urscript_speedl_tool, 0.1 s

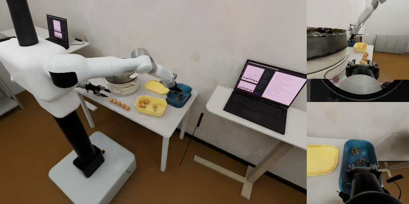R 229 871 1040, 43 83 35, 80 -18 -57, 51. L -375 834 1003, 92 31 -23, -25 0 -97, 57. Camera 913, 0 68 74, 100 0 0

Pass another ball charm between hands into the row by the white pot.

speedl(in_tool([0.052, 0.017, -0.151, 0.00, 0.00, 0.00]), a=5) # right
rq_move(109) # right
speedl(in_tool([0.000, 0.000, 0.000, 0.00, 0.00, 0.00]), a=5) # left
rq_move(91) # left
